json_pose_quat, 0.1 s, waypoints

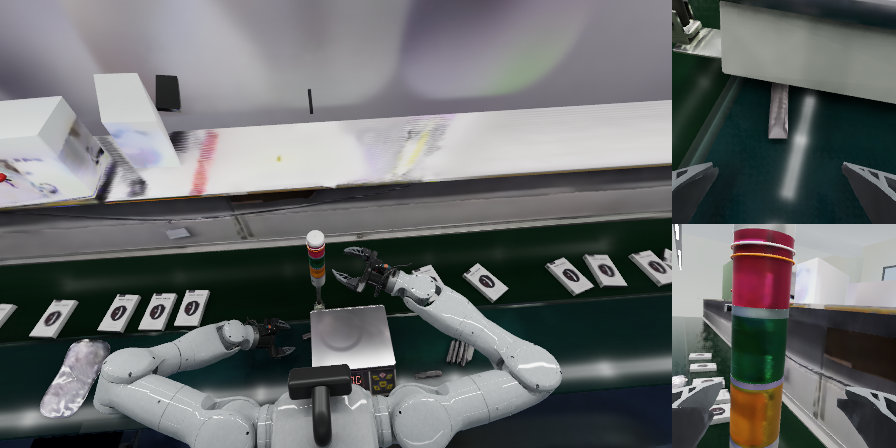R 429 -71 405, 47 88 5, 88 -47 5, 78. L 326 147 52, 17 -69 -70, -97 -25 1, 78. Camera -74 -43 1198, 64 -2 -77, -7 -100 -3
{"right": {"position": [0.429, -0.071, 0.405], "rotation": [0.358, -0.583, -0.369, -0.630], "gripper": 0.078}, "left": {"position": [0.326, 0.147, 0.052], "rotation": [0.237, 0.731, -0.564, 0.302], "gripper": 0.078}}

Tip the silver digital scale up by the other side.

{"right": {"position": [0.419, -0.041, 0.417], "rotation": [0.372, -0.591, -0.356, -0.621], "gripper": 0.079}, "left": {"position": [0.326, 0.148, 0.051], "rotation": [0.236, 0.730, -0.566, 0.301], "gripper": 0.079}}
